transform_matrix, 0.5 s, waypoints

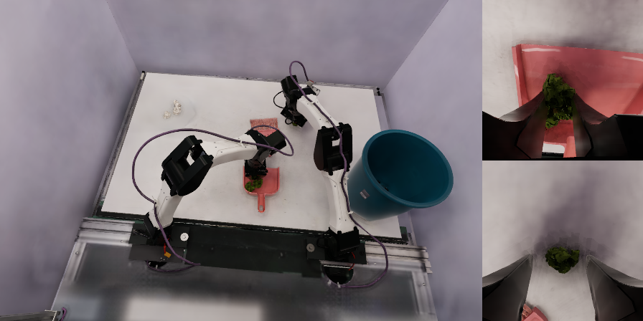R 534 -173 23, 43 -32 -84, -59 -81 1, 57. L 251 -9 24, 21 3 -98, 14 -99 0, 24. Camera -161 19 947, 46 3 -89, 8 -100 1
right matrix: 0.683 -0.587 0.435 0.534 -0.490 -0.810 -0.322 -0.173 0.541 0.007 -0.841 0.023; gripper: 0.057
left matrix: 0.969 0.139 0.207 0.251 0.136 -0.990 0.028 -0.009 0.208 0.001 -0.978 0.024; gripper: 0.024

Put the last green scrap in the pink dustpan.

right matrix: 0.685 -0.587 0.433 0.534 -0.490 -0.810 -0.323 -0.173 0.540 0.010 -0.842 0.022; gripper: 0.032
left matrix: 0.969 0.139 0.205 0.251 0.136 -0.990 0.027 -0.009 0.207 0.001 -0.978 0.024; gripper: 0.022
